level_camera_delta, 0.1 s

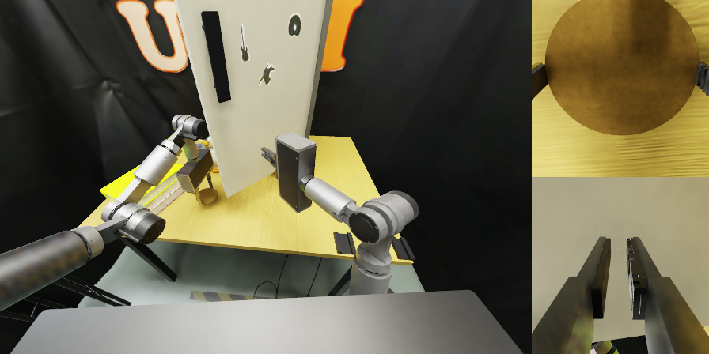R -5 275 402, -49 16 86, 8 99 -14, 10. L -254 533 482, -1 100 0, 21 0 98, 88. Base. Head -2 42. Camera 578, -1 67 74, 100 1 0

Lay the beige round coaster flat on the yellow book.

R500500500500500500499 L500494502501500500496 B500500500
